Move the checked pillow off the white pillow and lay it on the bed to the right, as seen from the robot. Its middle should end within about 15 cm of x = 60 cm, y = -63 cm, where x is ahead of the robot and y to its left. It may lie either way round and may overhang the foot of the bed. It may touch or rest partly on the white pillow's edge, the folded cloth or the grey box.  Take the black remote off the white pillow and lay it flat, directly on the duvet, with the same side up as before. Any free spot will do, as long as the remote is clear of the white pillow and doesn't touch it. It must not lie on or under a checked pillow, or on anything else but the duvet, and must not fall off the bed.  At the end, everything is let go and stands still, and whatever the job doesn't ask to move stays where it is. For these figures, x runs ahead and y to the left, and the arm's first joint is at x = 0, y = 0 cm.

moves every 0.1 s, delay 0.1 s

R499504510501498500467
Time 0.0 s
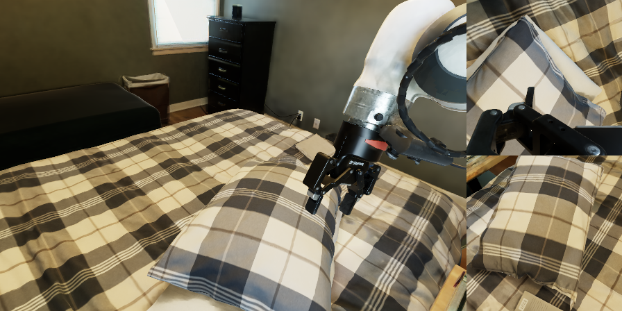C530 R545580336476594476413468463088e656485285

R498508520503497500467
R496515541506492501470
R495521560509488501480
R493527576512484501490
R490530584514481500500
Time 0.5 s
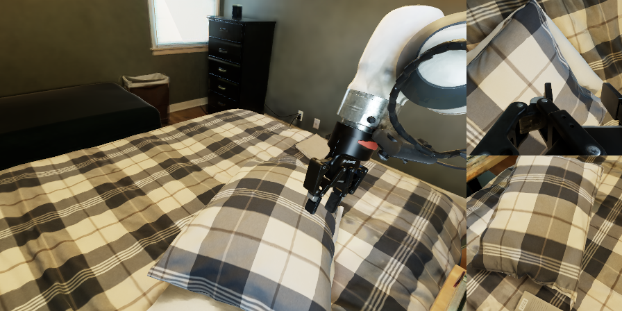C530 R545583343476595479415469458055e653484288

R488531586515479500500
R487530585516477500500
R487529583516477500500
R488529583516476500500
R488529585517476500500
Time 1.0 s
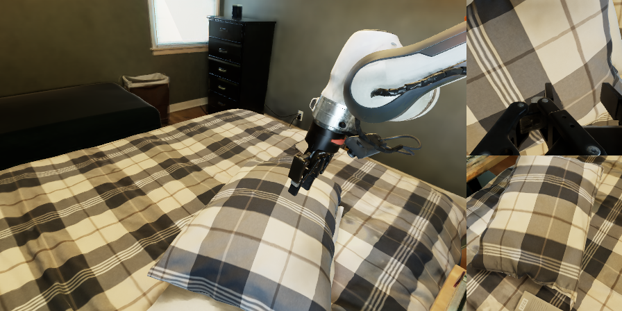C530 R543593372478597492428479434055e637480303

R488530587517476500500
R488530586516479500500
R489529584514481500500
R490525571511485500500
R491520560509488500500
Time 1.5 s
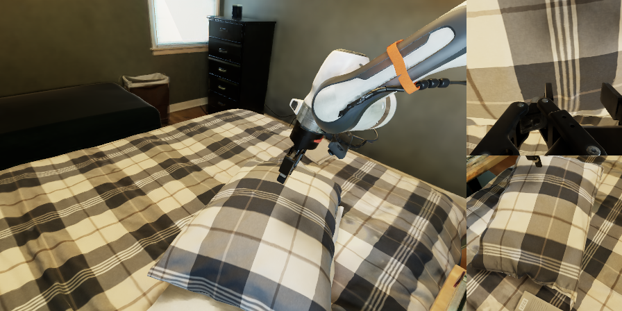C530 R541605402477597507450494414055e622481320

R491511540505492500500
R492504524503495500500
R493499514502497501500
R495496509
R497496507
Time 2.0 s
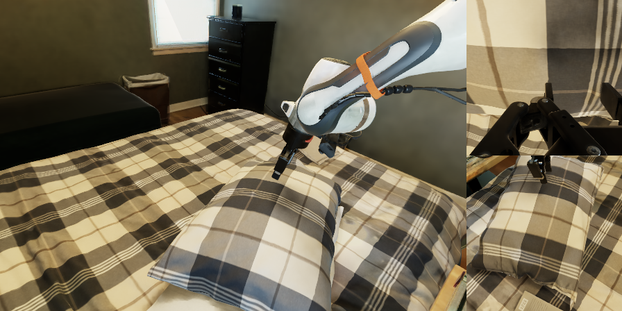C530 R540610413478597510456499410055e615485329

R498496506
R498497505
R499498504
R500500502
hold
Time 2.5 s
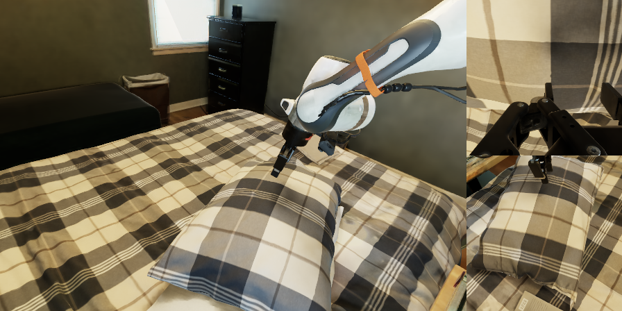C530 R539608414477597511458500409055e615485329

hold
hold
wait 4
R500508499
R500516499
R501531499
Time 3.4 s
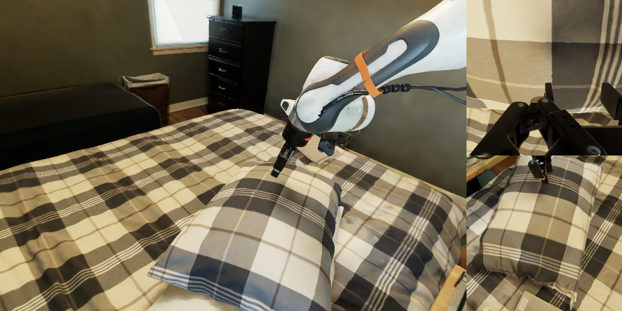C530 R539609415476597511458500409055e615485329

R503543499
R504545499
R504543499
R503533499
R502524499
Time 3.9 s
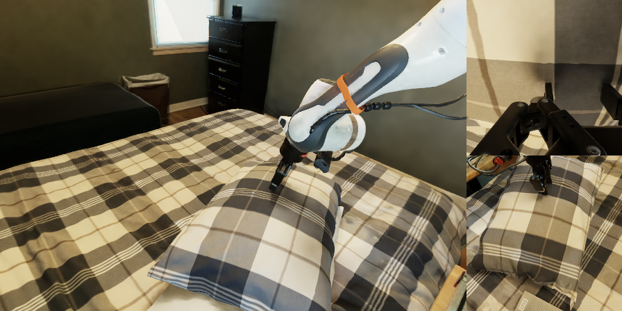C530 R539622415476597511458500409055e609488335

R501518499
R500515500
R500510500
R500506500
R500501500500499500460
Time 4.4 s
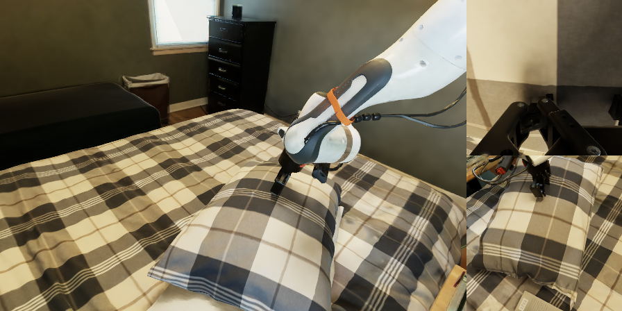C530 R539630414477597511458500409055e606491339

R499499500500499500460
R499498500500500500460
R499498500500500500460
R500499500500500500468
R500499499500500500478
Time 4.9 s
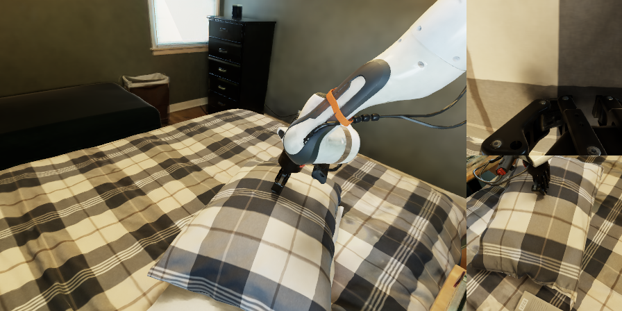C530 R539630415477597511458500409017e606492340

R501486499500500500488
R501472499500500500491
R501451499500500500491
R501431499500500500492
R501436499
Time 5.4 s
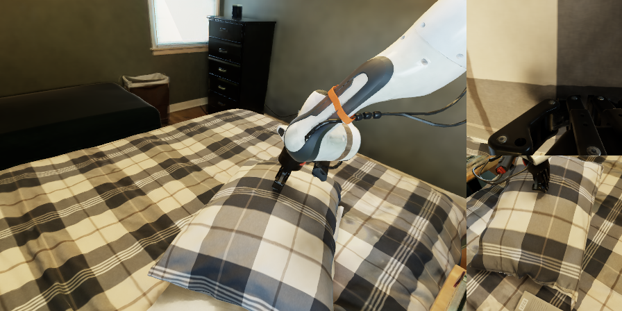C530 R539627415477597510459500409008e607491338

R501450497
R502469495
R503483494
R504490494
R504490495
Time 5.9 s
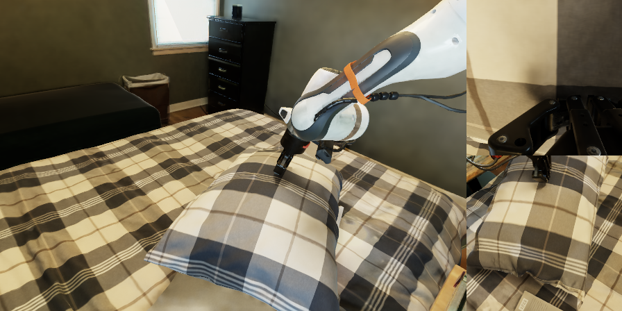C530 R538615416475596510460500408008e612487333

R503489496
R502489497
R501491498
R501495499
hold
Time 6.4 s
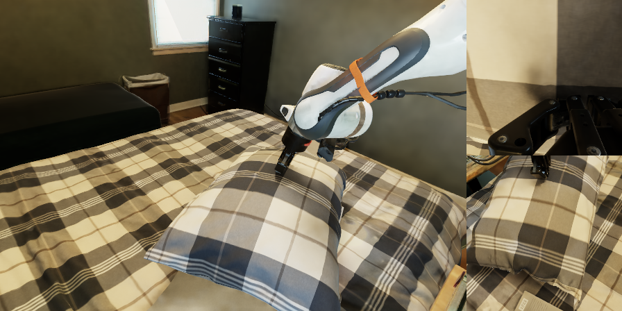C530 R539613414476597511458500409008e613486331

R500502500
R500503501
R499503501
R498502502
R498502502
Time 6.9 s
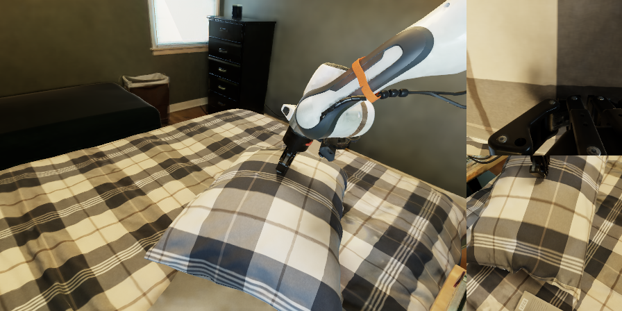C530 R540612414477597511458500409008e614485330

R498502502
R498502502
R498502502
R498502502
R506500508
R513498514500501500492
R527495526500503500492
R540493536500504500492
R554490546500505500492
R562488552500506500492
R566488554499507501492
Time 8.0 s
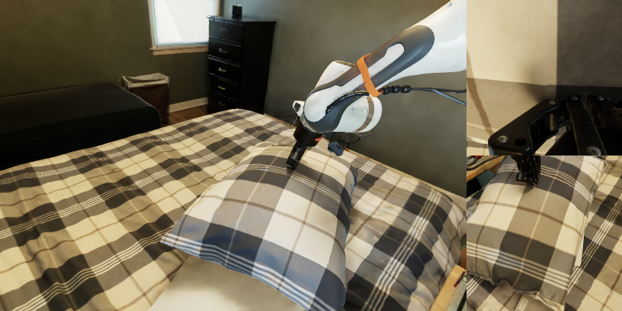C530 R552612424478597513452501412008e616485332

R566488554499508501492
R565490554499509502492
R563493554499510502492
R561497555499510502492
R561500556499510502492
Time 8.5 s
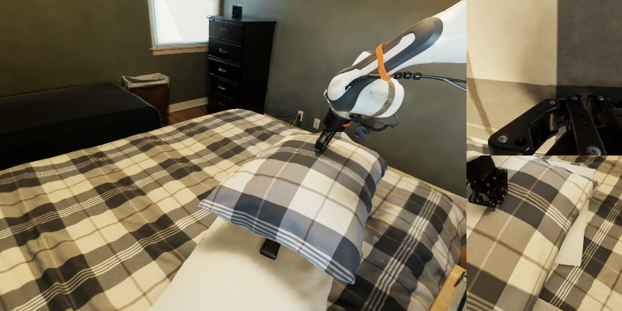C530 R579608444481597517440502420008e621486336

R561503558499510502492
R561504559499510502492
R562506561499510502492
R562506562499510502492
R562507562499510502492
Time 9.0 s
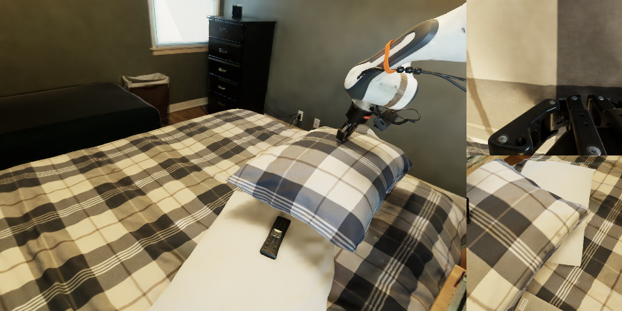C530 R602608461484597519429502429008e623489345

R561507563499509502492
R561508564499508503492
R562508564500508503492
R562508565500507503492
R563508566500506502492
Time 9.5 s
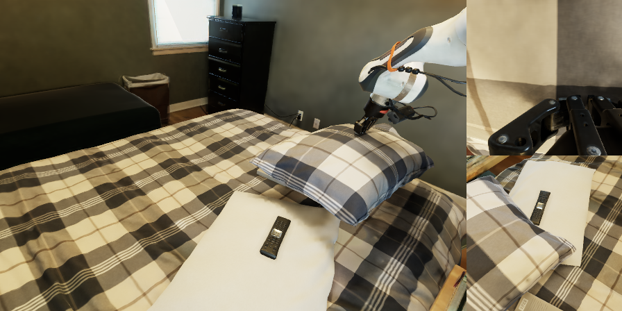C530 R631610482487597521419502442008e627500360

R562511566500504502492
R562515567500502503492
R560526566500500503492
R558536565501498503492
R545551556501497503492
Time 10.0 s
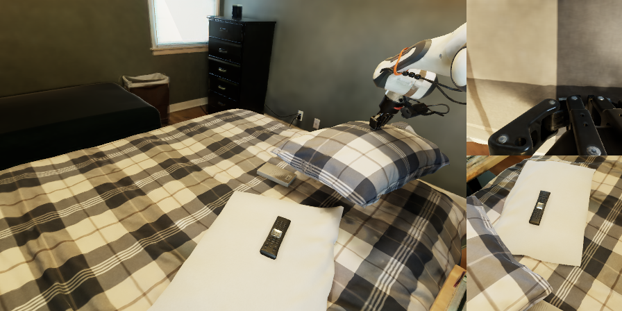C530 R654612499489597521415502448008e634514374

R533563547502497504492
R515563533502497504492
R503557523502497504492
R496542516502497504492
R495527514503497504492
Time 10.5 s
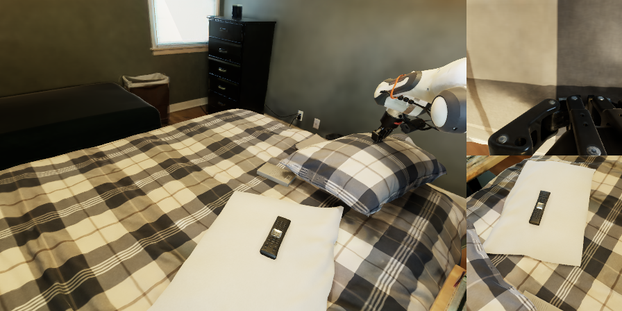C530 R668634511490598519415501448008e643541385

R497518513503498504492
R499515511503498504492
R500511509503499504492
R500509506503499504492
R499507505502499504540
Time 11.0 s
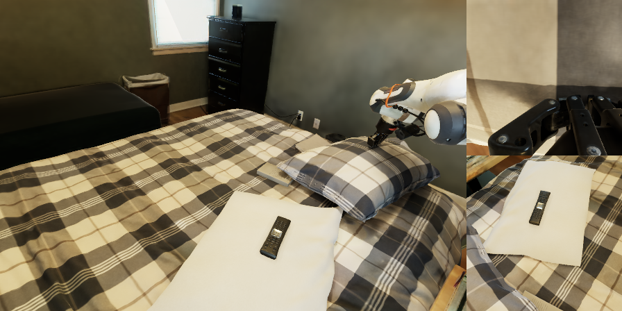C530 R667640513490597520415502447008e644548387

R499506504502499504540
R499506504502499504540
R500509501501499504535
R500512499501499503526
R500512498500499502517
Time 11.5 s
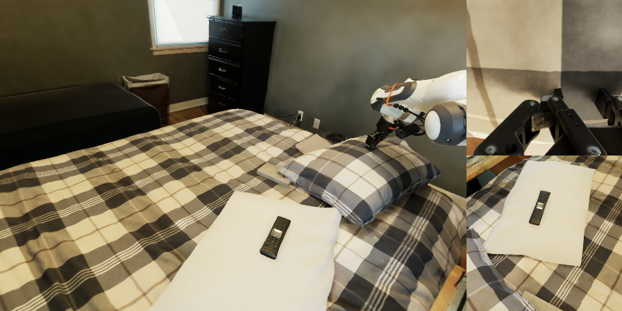C530 R667639515488597521415501447043e645549387

R499508499500499501508
R499502501
R499499502
R499497502
R500498500
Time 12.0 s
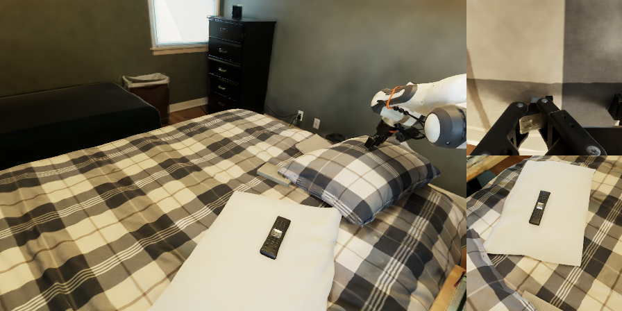C530 R667642514486597521416500446055e646551387

hold
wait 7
R500489499
R500478499
R496457495500499500500
R491439490499497499500
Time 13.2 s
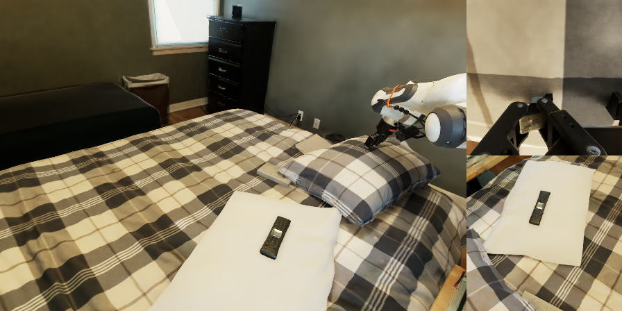C530 R667640515486596522416500446055e645549387

R472440469498490498533
R455447449497483497533
R442468432496477496530
R436485422497474495520
R437503415496473495511
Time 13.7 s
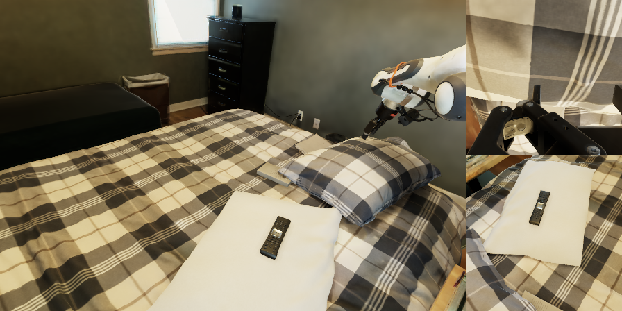C530 R655622511484596523426504433081e639530382

R442515412495473494500
R448516417496473494500
R451509426498472494500
R454503433500472495500
R456499438501472495500
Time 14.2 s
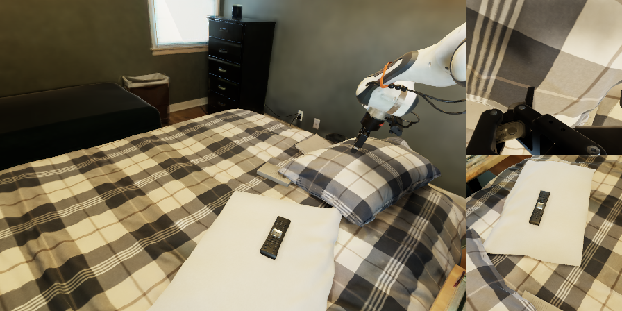C530 R632628487483598514453504412088e631512372

R458499441501472495500
R459499443501472494500
R459500446501472494500
R459500448501472494500
R460500450501472495500
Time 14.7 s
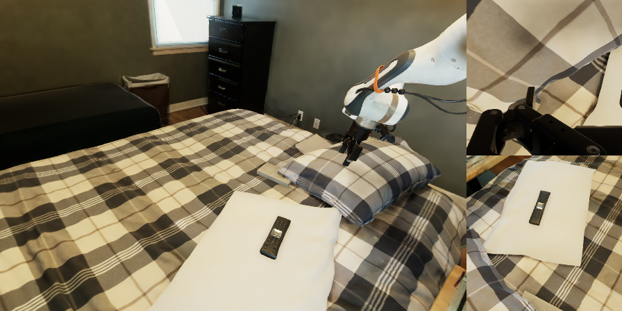C530 R616631471484598509483506402088e627504365

R461500451502472495500
R462500452502473495500
R462500452502473495500
R461500453502473495500
R461500453502472495500
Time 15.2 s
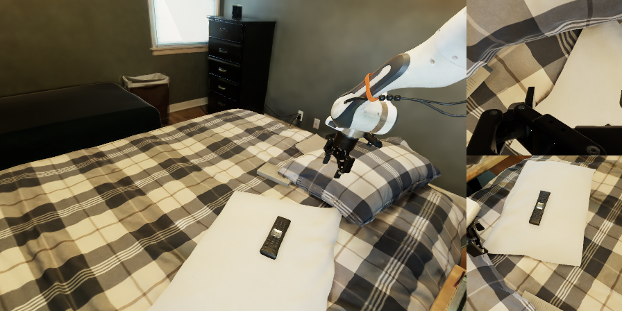C530 R599634454486599504518506402088e623499359

R460501454502472495500
R460501454502472495500
R459502453502472495500
R458502453502473495500
R456502452502473495500
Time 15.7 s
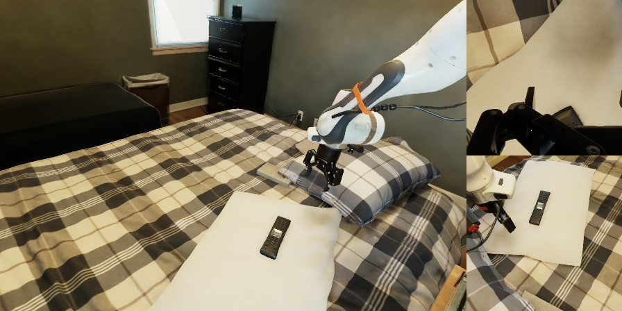C530 R581638437491600500551505414088e618496354

R454502451502473495500
R451503449503472495500
R448504448503472496500
R449504449502475496500
R450504451502477496500
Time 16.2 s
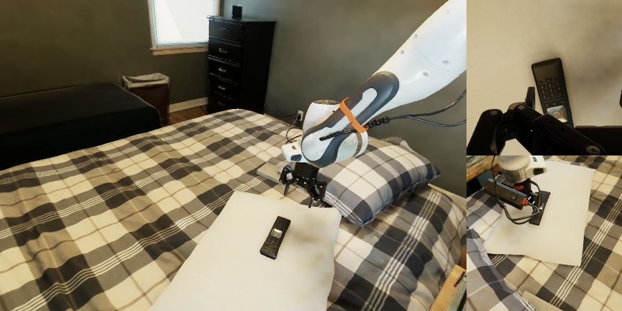C530 R561642417496600498578502437088e611495350

R460503462502482497500
R468503471502487498500
R482502486502494498500
R493502497
R499501503
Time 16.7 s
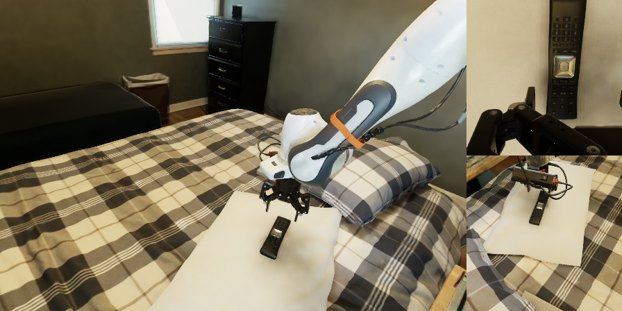C530 R545643400499600498591500459088e605495346

R500501506
R500500506
R500500506
R500500505
R499500504
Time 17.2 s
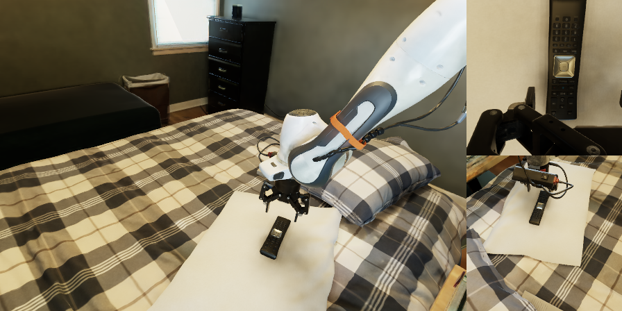C530 R545643401500600499591499459088e605495346

R498500503
R498500502
R498501502
hold
hold
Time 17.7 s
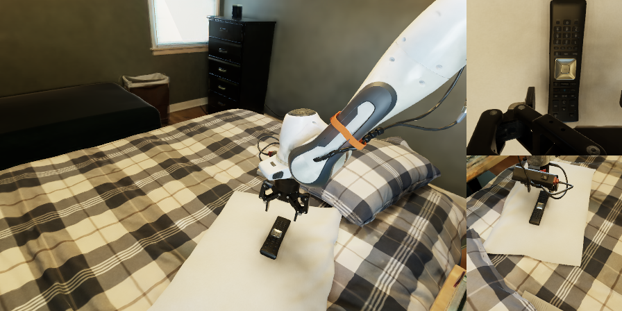C530 R545643402500600500591500458088e605495346

hold
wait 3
R500508498
R500516498
R500532496
R500545495
